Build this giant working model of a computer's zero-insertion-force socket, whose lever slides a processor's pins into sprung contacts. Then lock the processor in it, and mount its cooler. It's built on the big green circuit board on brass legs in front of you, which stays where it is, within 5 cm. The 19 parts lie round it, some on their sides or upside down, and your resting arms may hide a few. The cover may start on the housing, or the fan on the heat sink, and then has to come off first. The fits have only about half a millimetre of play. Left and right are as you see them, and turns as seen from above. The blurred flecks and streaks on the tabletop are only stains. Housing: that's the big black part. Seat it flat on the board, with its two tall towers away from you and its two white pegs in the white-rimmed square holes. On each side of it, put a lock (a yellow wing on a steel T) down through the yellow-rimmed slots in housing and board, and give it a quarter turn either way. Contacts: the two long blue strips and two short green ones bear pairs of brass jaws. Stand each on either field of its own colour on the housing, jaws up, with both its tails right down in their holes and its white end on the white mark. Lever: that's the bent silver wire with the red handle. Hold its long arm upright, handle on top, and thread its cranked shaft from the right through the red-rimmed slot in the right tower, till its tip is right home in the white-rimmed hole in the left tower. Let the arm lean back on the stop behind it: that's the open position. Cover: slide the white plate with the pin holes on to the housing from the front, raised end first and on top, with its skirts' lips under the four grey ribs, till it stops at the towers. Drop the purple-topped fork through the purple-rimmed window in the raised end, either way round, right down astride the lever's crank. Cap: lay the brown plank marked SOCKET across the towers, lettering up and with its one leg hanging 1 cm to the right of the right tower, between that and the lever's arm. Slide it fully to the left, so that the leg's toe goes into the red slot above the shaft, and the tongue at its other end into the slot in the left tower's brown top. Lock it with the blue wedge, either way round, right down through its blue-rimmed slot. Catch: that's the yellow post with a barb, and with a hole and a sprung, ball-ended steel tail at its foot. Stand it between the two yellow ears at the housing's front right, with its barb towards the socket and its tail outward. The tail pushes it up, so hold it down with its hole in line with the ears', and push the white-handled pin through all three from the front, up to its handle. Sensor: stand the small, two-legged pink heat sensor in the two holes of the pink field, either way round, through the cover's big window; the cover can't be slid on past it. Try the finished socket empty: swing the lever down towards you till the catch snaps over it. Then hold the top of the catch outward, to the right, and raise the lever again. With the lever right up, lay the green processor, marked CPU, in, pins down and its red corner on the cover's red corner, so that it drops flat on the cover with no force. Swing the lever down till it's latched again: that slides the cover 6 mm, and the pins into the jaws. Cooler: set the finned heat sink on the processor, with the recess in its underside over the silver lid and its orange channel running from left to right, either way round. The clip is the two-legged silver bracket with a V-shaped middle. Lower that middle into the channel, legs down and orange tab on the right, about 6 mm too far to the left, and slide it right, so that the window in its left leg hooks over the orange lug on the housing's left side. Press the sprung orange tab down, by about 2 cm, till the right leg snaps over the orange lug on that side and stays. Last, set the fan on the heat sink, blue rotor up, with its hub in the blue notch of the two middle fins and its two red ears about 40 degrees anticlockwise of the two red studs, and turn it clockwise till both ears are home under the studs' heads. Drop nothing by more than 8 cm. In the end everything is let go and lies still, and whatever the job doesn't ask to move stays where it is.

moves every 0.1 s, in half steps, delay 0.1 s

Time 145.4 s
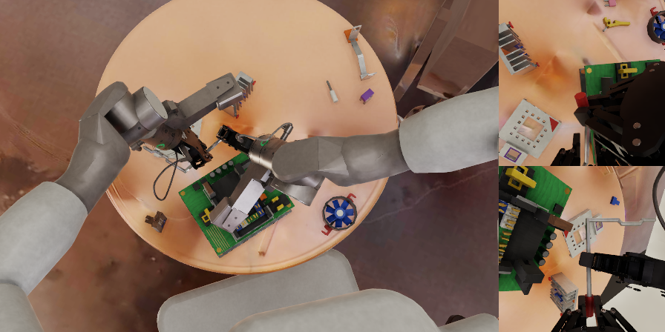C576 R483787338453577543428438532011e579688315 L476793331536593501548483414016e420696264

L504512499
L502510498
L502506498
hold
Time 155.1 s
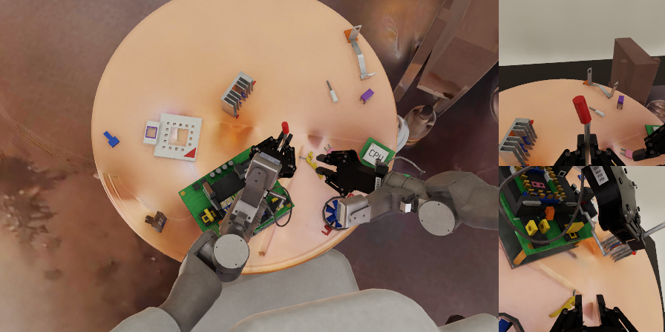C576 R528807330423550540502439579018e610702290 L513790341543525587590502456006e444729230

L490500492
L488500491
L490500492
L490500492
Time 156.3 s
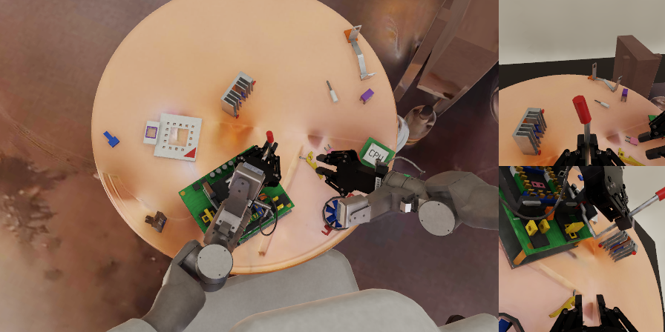C576 R528807330423550540502439579018e610702290 L506790337542526587590502456006e438728226

L492498492
L490498492
L492498492
L492498492
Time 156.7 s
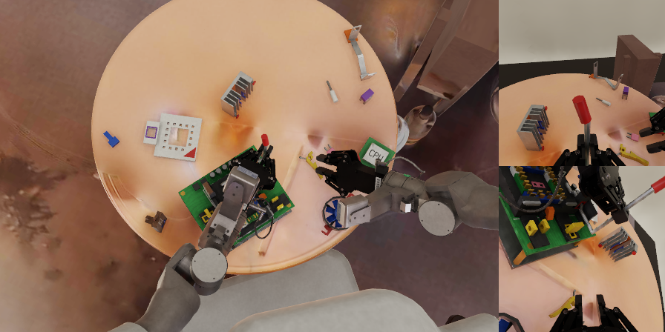C576 R528807330423550540502439579018e610702290 L504790335542526587590502456006e436728225

L490498492
L492498492
L490500492
L488500491
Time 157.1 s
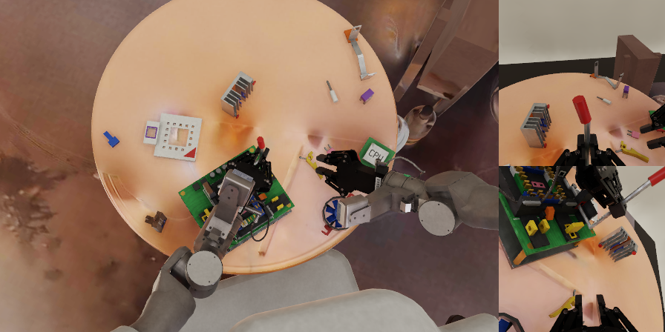C576 R528807330423550540502439579018e610702290 L503790334542525587590502456006e435728224

L490500492
L493500494
L495500495
L495500495
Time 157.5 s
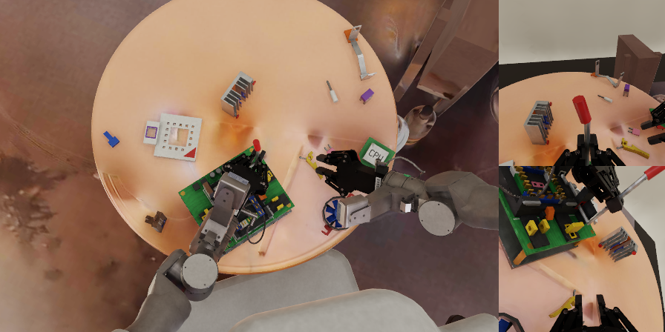C576 R528807330423550540502439579018e610702290 L501790333542525587590502456006e433727223

L495500497
L495500497
L495500495
L493500494
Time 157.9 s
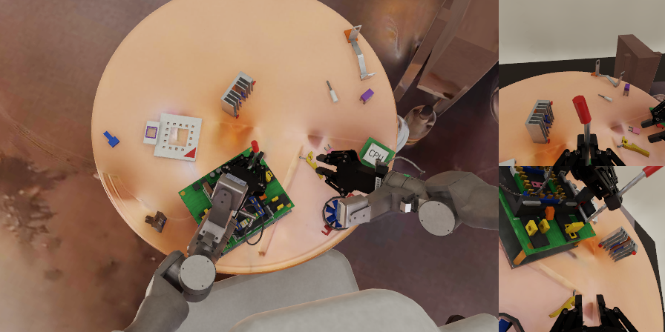C576 R528807330423550540502439579018e610702290 L500790332543525587590502456006e432727222

L491500494
L493500494
L493500494
L497500497
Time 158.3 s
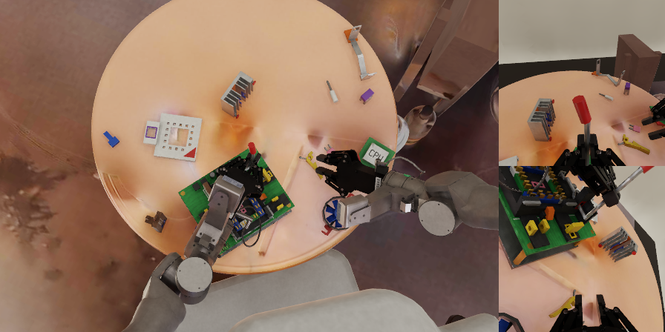C576 R528807330423550540502439579018e610702290 L499790331543525587590502456006e431727221

hold
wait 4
L498502502493500494495
L495502505488498491495
L494502507486498491495
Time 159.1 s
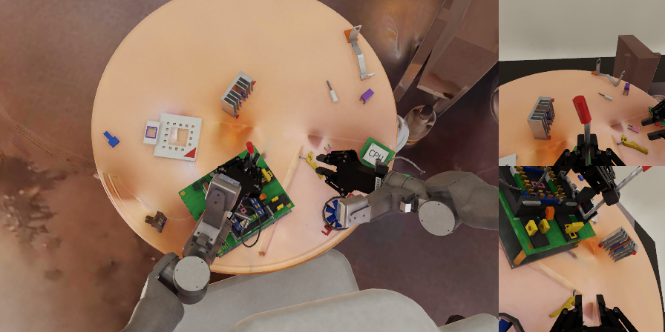C576 R528807330423550540502439579018e610702290 L498790332543527586590498456006e431727221

L494502507486500491495
L495502505487502493495
L497502505489502495495
L497502503
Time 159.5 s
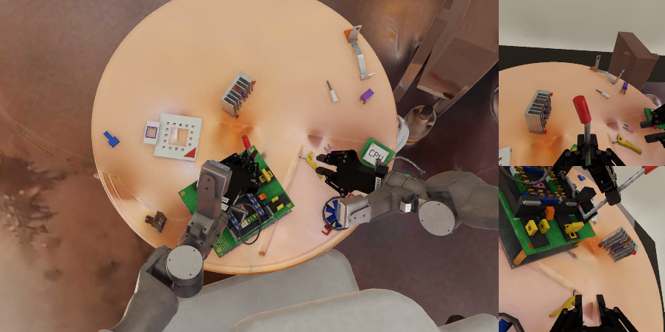C576 R528807330423550540502439579018e610702290 L498790333545532583589488457006e429726221

hold
hold
hold
L498500500500500500514
L498500500500500500507
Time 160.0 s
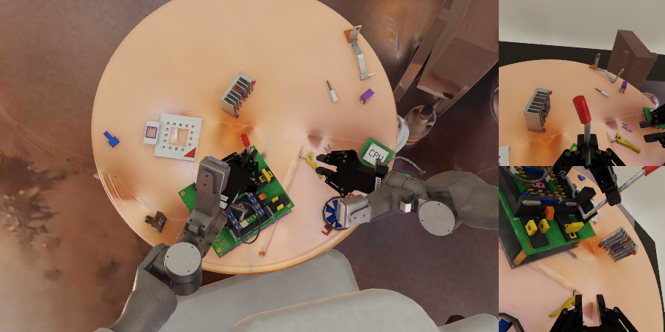C576 R528807330423550540502439579018e610702290 L497790333545533583589486457007e429726221

hold
L504498501
L504498501
hold
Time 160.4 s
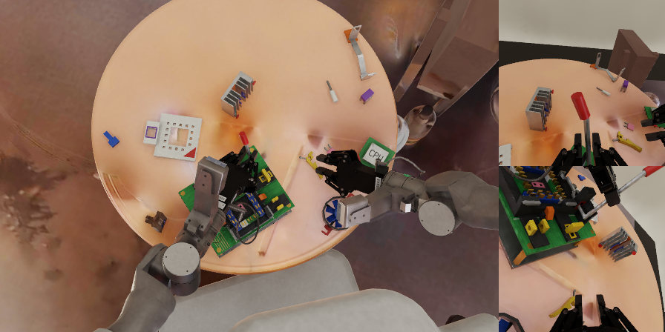C576 R528807330423550540502439579018e610702290 L497791333545533583589487457013e428726221

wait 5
L497498495500500500524
L494496489500500500524
L491494484500500500515
L490494479
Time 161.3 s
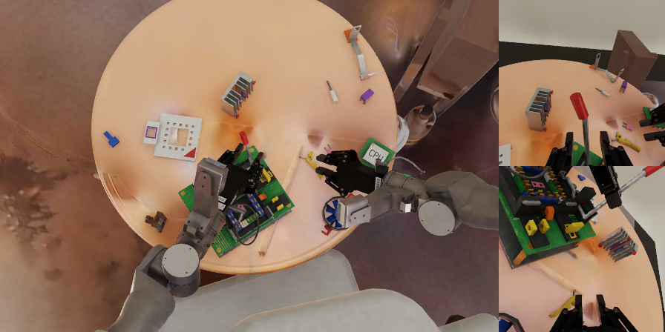C576 R528807330423550540502439579018e610702290 L497790332545533583589486457034e427725220

L486492472
L481488465
L464474486490496506500
L450458512483492511500
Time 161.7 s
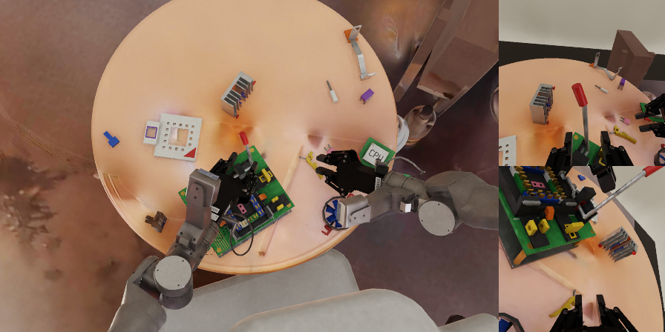C576 R528807330423550540502439579018e610702290 L493788327544535582590486458035e423723217

L420446540474488515500
L396450553465486519500
L378462563464484523500
L377476565464482523500e491488551
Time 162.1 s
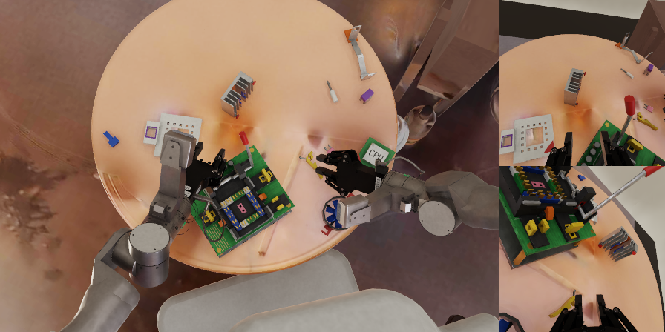C576 R528807330423550540502439579018e610702290 L476783333532559574594488469035e415718219

L385512559465484521500e511498562
L399540558467484517500
L423584540475488513500
L446608531483492511500
